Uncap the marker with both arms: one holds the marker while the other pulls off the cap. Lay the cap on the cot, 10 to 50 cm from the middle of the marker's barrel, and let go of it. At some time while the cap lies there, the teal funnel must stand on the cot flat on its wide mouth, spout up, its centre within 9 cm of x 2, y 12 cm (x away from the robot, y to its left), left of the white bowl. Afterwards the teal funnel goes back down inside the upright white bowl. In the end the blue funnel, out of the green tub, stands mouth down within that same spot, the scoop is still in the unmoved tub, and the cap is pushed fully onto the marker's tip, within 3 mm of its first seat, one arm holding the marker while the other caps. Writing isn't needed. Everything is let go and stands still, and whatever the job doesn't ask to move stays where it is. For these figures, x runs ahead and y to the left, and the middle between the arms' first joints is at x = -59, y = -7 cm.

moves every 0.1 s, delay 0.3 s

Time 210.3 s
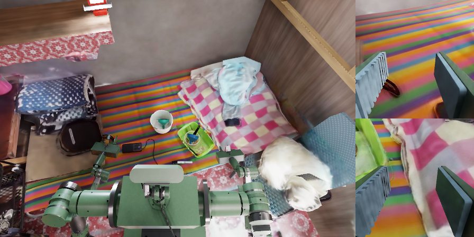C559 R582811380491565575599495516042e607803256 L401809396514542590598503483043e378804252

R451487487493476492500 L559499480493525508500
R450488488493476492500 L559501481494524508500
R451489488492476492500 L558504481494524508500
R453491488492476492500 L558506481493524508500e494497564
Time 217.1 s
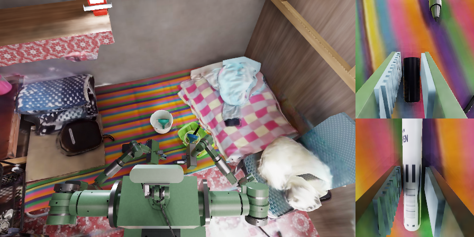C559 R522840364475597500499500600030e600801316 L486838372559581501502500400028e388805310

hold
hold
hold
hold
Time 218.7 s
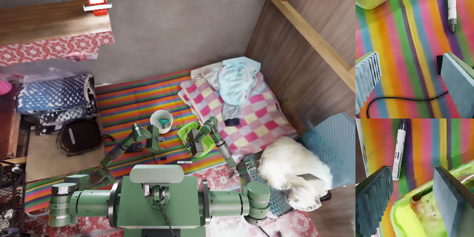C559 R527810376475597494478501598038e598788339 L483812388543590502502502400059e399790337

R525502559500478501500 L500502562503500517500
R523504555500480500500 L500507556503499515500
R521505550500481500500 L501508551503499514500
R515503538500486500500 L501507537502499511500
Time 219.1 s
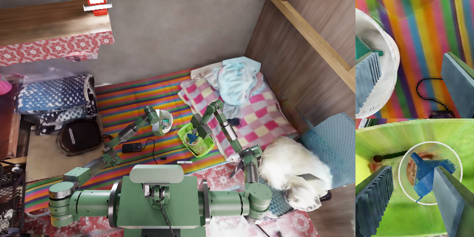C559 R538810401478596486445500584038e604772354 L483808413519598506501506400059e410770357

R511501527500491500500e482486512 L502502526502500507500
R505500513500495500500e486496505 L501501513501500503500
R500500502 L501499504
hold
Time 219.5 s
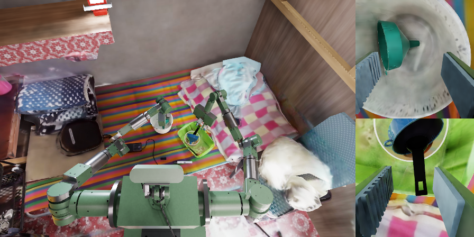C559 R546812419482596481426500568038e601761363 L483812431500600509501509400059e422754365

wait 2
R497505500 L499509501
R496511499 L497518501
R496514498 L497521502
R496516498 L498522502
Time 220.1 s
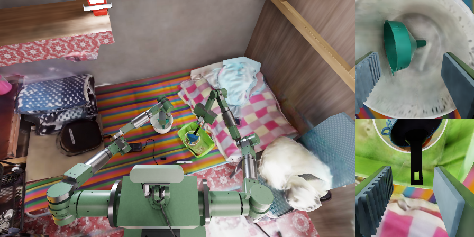C559 R547812421482596480424500566038e598761364 L483813434499599510501510401059e425751365

R496515498e489511494 L499521502
R497515497e489512494 L500521502
R497513496 L500519502
R498511497 L500517501
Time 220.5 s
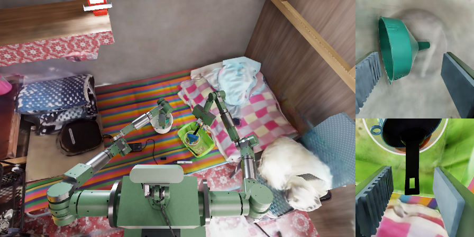C559 R545817421482596480425499566038e597763363 L482821435499599510501510401059e425753364

R499506499499500500462 L500509500500500500460
R499502500499500500462 L500503500500500500460
R499500500500500500478 L500500500500500500460
R500500500500500500487 L500500500500500500476
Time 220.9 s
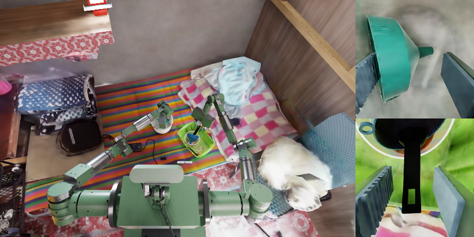C559 R544822420482596480425500566030e594766361 L482828435499599510501510401051e427754363

R500500500500500500487 L500500500500500500479
R500500500500500500487 L500501500500500500482
L500502499500500500484
L500500500500500500484
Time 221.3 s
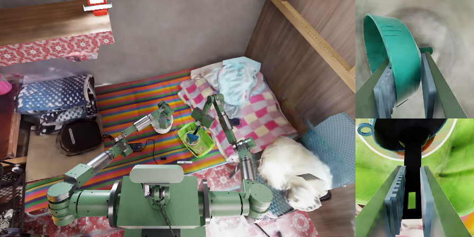C559 R544823419482596479425500566013e594766361 L483828435499599510501510401018e427754363

L499501500500500500484
hold
hold
hold
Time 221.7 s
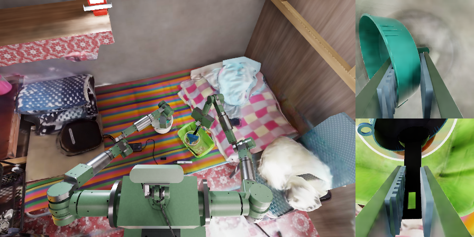C559 R544823419482596479425500566013e594766361 L483828435499599511500511401017e427754363

hold
R501495501 L499489496
R502489501 L498479492
R502483503 L497463495
R503478504 L498451499
R504473505 L498445499496497496490
R505469506e495491506 L497443497492495492490
R508466508e494488508 L494460496487492486490
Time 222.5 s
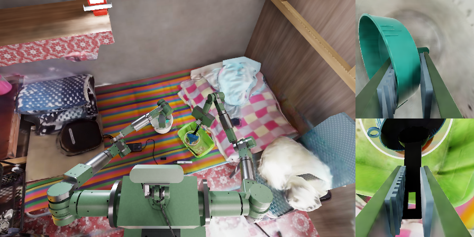C559 R544818420482596479424501565013e594764363 L482817432499600510500510400017e424754364

R508466509 L493479494483490481490
R512475496501503500490 L492488493481490481490
R515485482501506500490 L492489493482490481490
R516498471499507500490 L492488493482489480490e477501504
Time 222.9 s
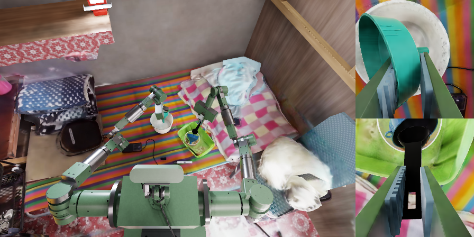C559 R547805423482596479425501566013e594760365 L481798431515599496509494401017e420747368

R515505467499507500490 L492489493481489481490e477502503
R514508465500507500490 L491488494481489481490
R514508465500507500490 L492487494482489480490
R513512467500507500490 L492488494482490480490
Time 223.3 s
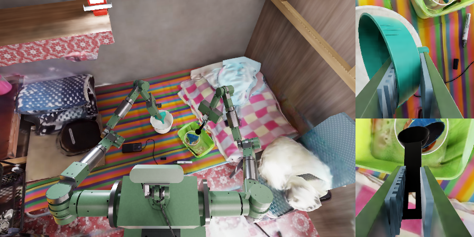C559 R553799415481596481430500572013e600764361 L478794427544586474518463409017e412748369

R512517469500506500490 L492489493481490481490
R508525479500504500490 L492489494481489481490
R505531488e520510481 L491489494482489481490
R502529494e518504488 L491489494482490481490
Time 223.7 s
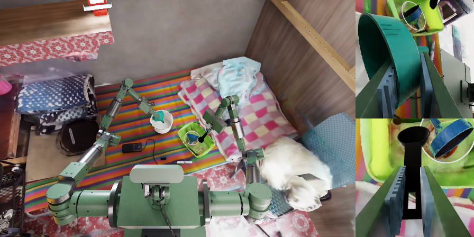C559 R558803401479596484438500578013e608774351 L475788424571560463516435426017e405751369

R503526498 L491489494481490480490
R501520500 L492489494481490480490
R500516499 L491490493481490480490
R500513499 L492490494483490482490
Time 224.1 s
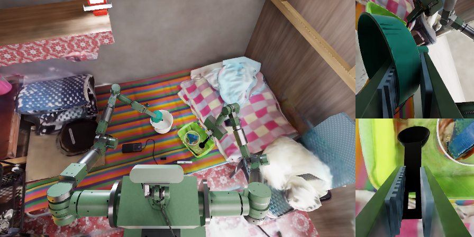C559 R560814397478596484440500580013e614779344 L472783422589526463504414449017e400760364

R500512499e507499498 L493492494485491484490
R500510500e508497499 L495494495489493488490
R501510499 L496497497492495491490
R500505500500501500527 L498498499496498496490
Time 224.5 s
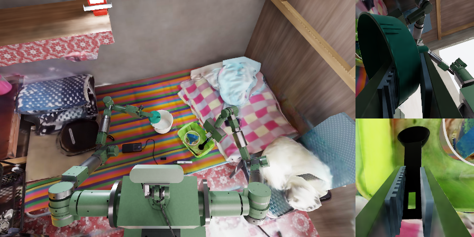C559 R560821396478596484440500580013e615781342 L467779419596492475484405472017e400774354

R500502500500501500527
R500500500500500500518
hold
hold
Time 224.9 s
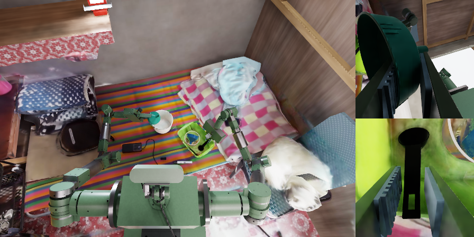C559 R560824396478596484440500580030e617781341 L466778418596479482476405481017e402781348

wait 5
R500488500
R500476500
R498458501500501501500
R496446501500502502500
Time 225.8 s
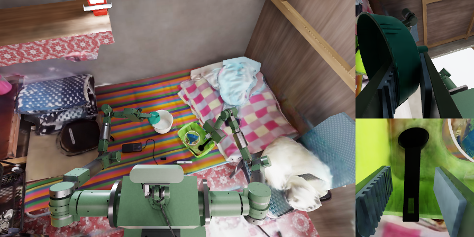C559 R560823396479596484440500580039e617780342 L466778418596479482476405481017e402780348

R478446503500509508500
R461451504499516514500e490493511
R451459503499519518500e488502504
R447466504499521519500
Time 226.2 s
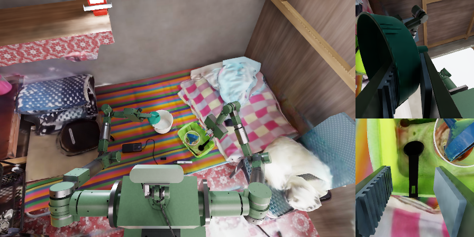C559 R558805396475596485444499583039e615776346 L466778418596479482476405481017e402780348

R444468504498522520500
R444469503498522520500
R445468503499523520500
R445468503499523520500
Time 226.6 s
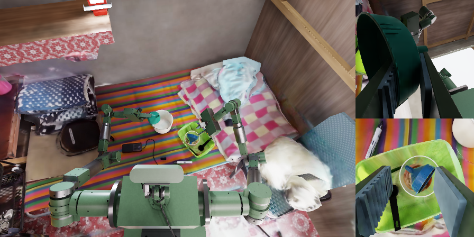C559 R537788399448585495473490596039e608778347 L466778418596479482476405481016e402780348

R445469503499522520500
R445469503498522520500
R447475507498522520500
R448481510499522519500
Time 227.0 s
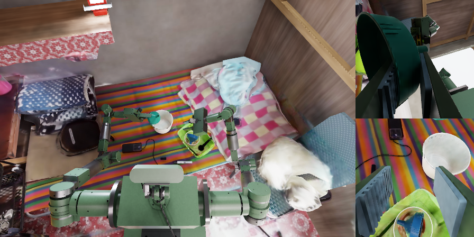C559 R514775400427566516511489599039e595787341 L466778418596479482476405481016e402780348

R455495515499521518500
R460505519499519517500
R472509516498515513500
R480507511499510509500
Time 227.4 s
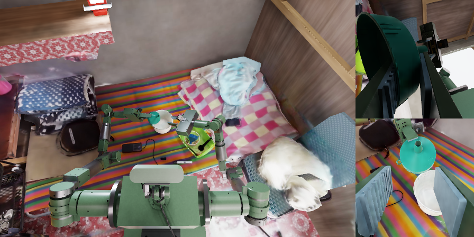C559 R493765405420544541545500589040e577796329 L466778418596479482476405481016e402780348

R490504506499505504500
R497501501
hold
hold
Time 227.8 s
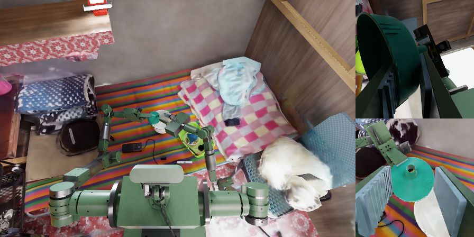C559 R482768411423532555561510579040e565801316 L466778418596479482476405481016e402780348

hold
R495503504501500502500
R490506508502500504500
R488506510502500503500
R487505509
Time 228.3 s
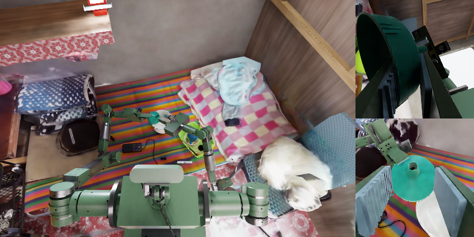C559 R481768411423532556561511578040e564801315 L466778418596479482476405481016e402780348

R488504508
R489503507
R494502504500500500460
R498500501500500500460
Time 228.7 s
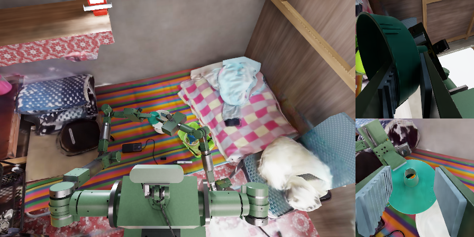C559 R477771415422528556561511578040e562801314 L466778418596479482476405481016e402780348

R500500500500500500476
R500500500500500500486
R500500500500500500486
R500500500500500500486
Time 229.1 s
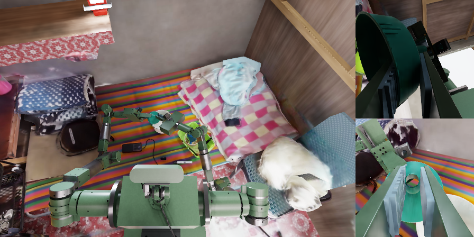C559 R474772416422528556561511578014e560800315 L466778418596479482476405481016e402780348

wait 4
L500500500500500500525
L500500500500500500525
L500500499500500500516
hold
hold
hold
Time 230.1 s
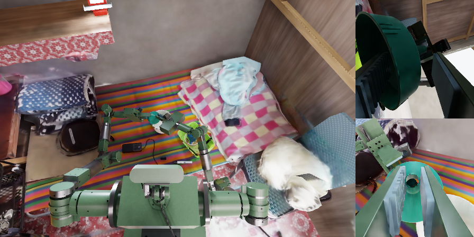C559 R474772416422528556561511578014e560800315 L466778418596479482476405481041e402780348

L488502501
L477504502
L460506503
L449507503502500501500
R491507501498502497490 L448510502509499509500
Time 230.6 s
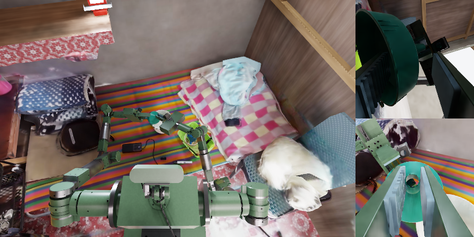C559 R474772416422528556561511578014e560800315 L464778418596479482476405481041e400780348

R482515502495505494490 L453511500516497516500
R468524503492508491490 L465511497520497519500
R460531504490511488490 L475510496520497520500
R453534503488513487490e459479510 L479510496520497521500
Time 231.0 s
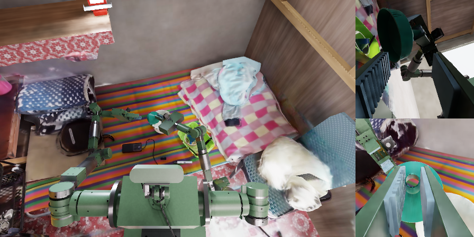C559 R472774417425532558563511577014e557799315 L444781419598489481484405472041e388778350

R451536504488513486490e461473519 L478510495521497521500
R455539506489512485490 L478510495521497521500
R456541504488513486490 L478510496520497521500
R468547503490511488490e472467522 L478510496521498521500
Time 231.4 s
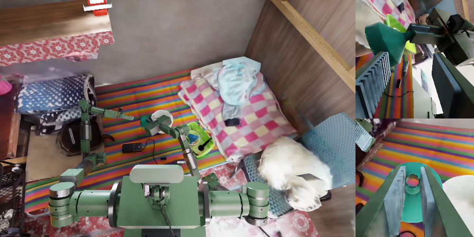C559 R456789419443554562578511562014e541792317 L433785418596523487513418444041e380781345

R479550502492508490490e493472535 L478510496521498521500
R495547504495506492490 L478509496520497520500
R503537505497504495490 L477509496520497520500
R502526501498502498490 L479509496519497519500
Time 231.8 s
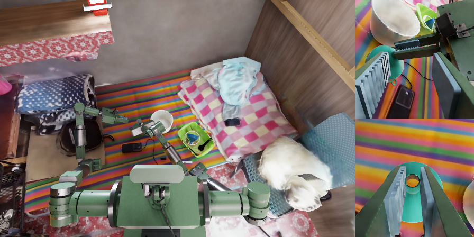C559 R440809419465573559588504547014e526779324 L423788417584554504537447424041e374786338

R501517501 L481508496518498518500
R500513501e506499509 L486506497513498513500
R500512500e507498510 L490504497509499509500
R502506501500501499527 L495503498504500505500
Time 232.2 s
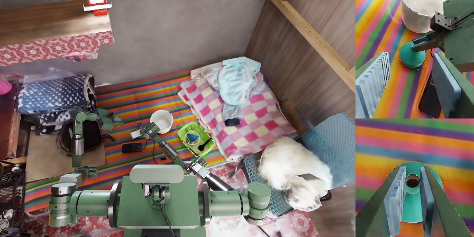C559 R440824421473578557591500542014e526775330 L414791416565571526551484415041e368790330

R501502501500501499527 L499502499
R500501500500500500517
hold
hold
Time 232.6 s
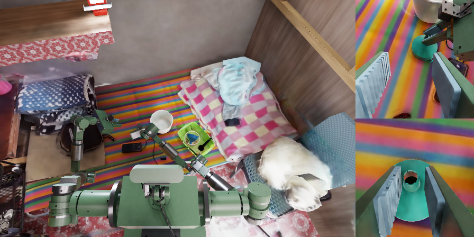C559 R440827421474578557591500541031e528775333 L411792415557575534553499415041e366793325

hold
hold
hold
hold
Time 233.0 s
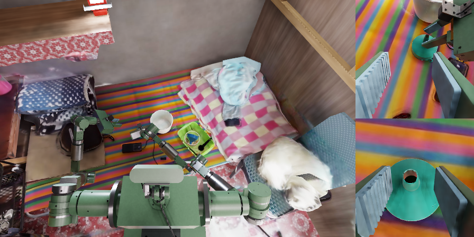C559 R440827421474578557591500541040e528775332 L411792415557575534553499415041e366793325

hold
R503491494
R506482487
R511471478
R515463472e517513500
R528464473493501502482e524510509
R540467478488501503482
R552477488482502505493 L504503501499498501500
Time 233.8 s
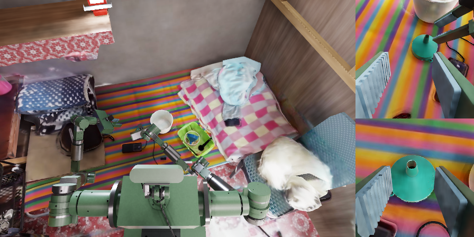C559 R443817414474578557591500541040e532779331 L411792415557575534553499415041e366793325

R558487494478502506500 L508507501498497502500
R562494500477502506500e535499523 L514511501497495503500
R561496502477502506500e536497524 L518514501496494505500
R562499506478502506500 L522518502495493506500
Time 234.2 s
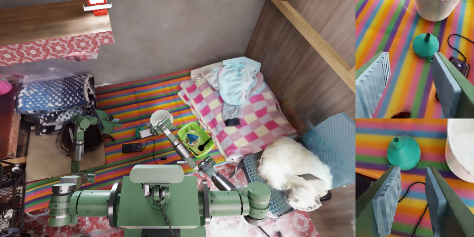C559 R461806406470587540591514538023e542782335 L411794415555576535555499416041e367793325

R561502507478502506500 L525520502495491506500
R561506508479502505500 L528522502494490507500
R560507509480502505500 L529524502493491508500
R560509510480503506500 L528522502494492507500
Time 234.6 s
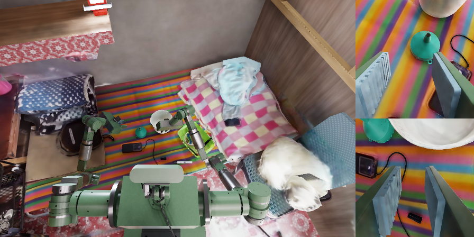C559 R486805406462592510590534528023e556782343 L419800416545582535563498422041e374794326

R560510511480503506500 L526519502495492506500
R555509510481502505500 L521516502495493505500
R550507509483501504500 L518514502496494504500
R537505507488501503500 L513510501497495504500
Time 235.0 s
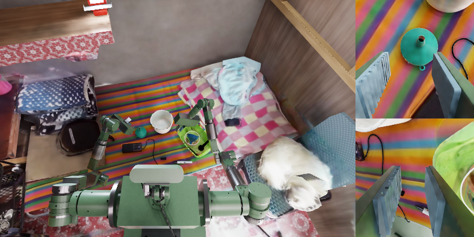C559 R511808409455588483587547513023e569778351 L430810416532589532573498432041e386796328

R526503506492501502500 L510507501498497503500
R513501503496501501500 L505503501
R504500501
hold
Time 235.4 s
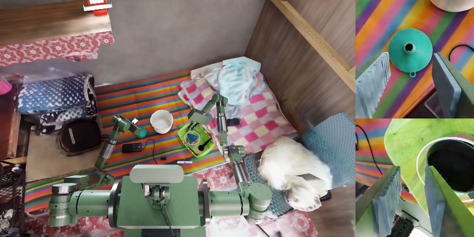C559 R530812413450579466585553500023e579771358 L437816417523593529579499439041e393795330

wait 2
R497508499 L500506503
R495516498499500499500 L500512507
R493521496499499498500 L501515508
R492523495499499498500 L502516507
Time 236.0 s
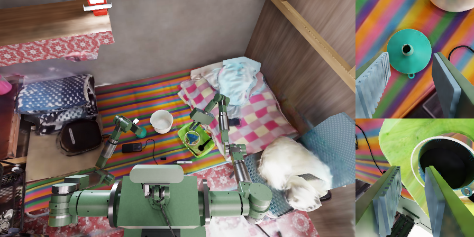C559 R532812413449579465584554499023e580770359 L437817417523593529579500439041e394795331

R492520494 L503515505
R492517494 L503515504
R492514494 L503514504
R493512494 L503512504
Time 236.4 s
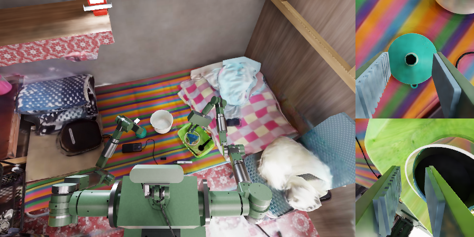C559 R529820412451579463585552498023e578771358 L438822421523593529579500439041e394795330

R496507496500500499477 L502506502500500500460
R499502499500500499477 L501502500500500500460
R500500500500500500492 L500500500500500500476
R500500500500500500495 L500500500500500500486
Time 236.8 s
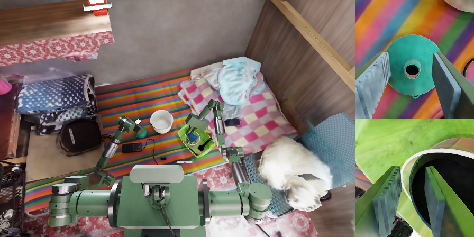C559 R526826409451579463586552498015e577773356 L439827422523593529580500439033e394796330

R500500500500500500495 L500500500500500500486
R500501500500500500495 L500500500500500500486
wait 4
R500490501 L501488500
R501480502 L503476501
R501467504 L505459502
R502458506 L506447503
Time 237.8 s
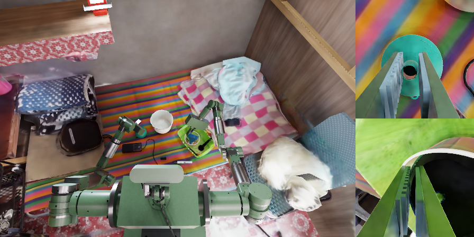C559 R526826409452579463586551498005e576773356 L439827422522593529580500439015e395795331

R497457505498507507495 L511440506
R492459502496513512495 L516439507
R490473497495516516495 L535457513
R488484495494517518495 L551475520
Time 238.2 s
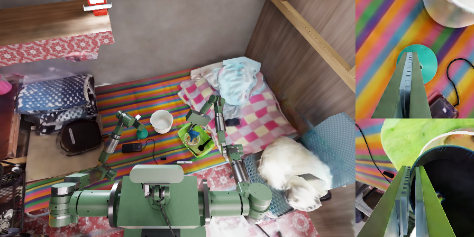C559 R526811411450578464585553496005e577771358 L441810423522593528580500440000e399790338

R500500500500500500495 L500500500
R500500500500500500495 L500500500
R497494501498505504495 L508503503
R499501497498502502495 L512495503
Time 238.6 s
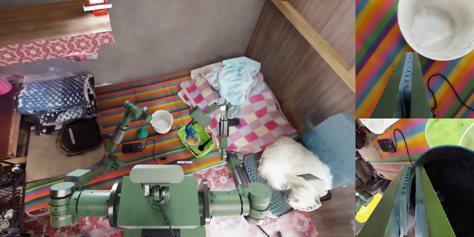C559 R522802410430565470572566478005e577777353 L454794427523593529579499439000e408780348

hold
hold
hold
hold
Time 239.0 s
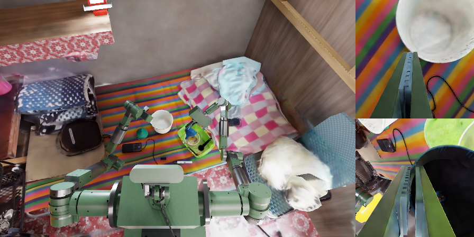C559 R522801410429564471570567476005e577777352 L455794428523593529579499439000e409780348

R497498499499504504495 L497504498499500500540
R494495498498508508495 L493508495499500500540
R490492495496514513495 L489513493500500500527
R488489494494518517495 L487517491500500500508
R486489492493519520495 L484522488
R485488492493520521495 L481525486
